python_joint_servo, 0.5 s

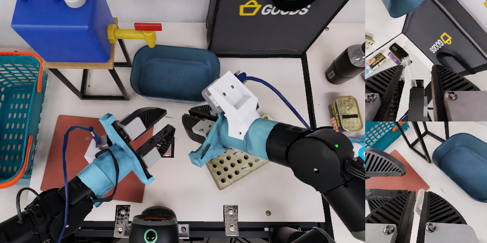R joints 28 68 -57 33 44 -26, 258 -43 374, 39 65 -66, 70 -67 -25, 9. L joints -55 65 -28 -30 -20 -107, 254 14 354, 71 -66 -25, 60 37 71, 31. Camera 112 -23 849, 28 0 -96, 0 -100 0
right.servo_j([0.487, 1.194, -0.994, 0.580, 0.759, -0.452])
right.gripper.move(0.009)
left.servo_j([-0.962, 1.133, -0.484, -0.517, -0.344, -1.872])
left.gripper.move(0.031)

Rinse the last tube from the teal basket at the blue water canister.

right.servo_j([0.678, 1.210, -1.079, 0.032, 1.064, 0.472])
right.gripper.move(0.000)
left.servo_j([-0.508, 0.798, -0.468, -0.218, 0.238, -1.215])
left.gripper.move(0.032)
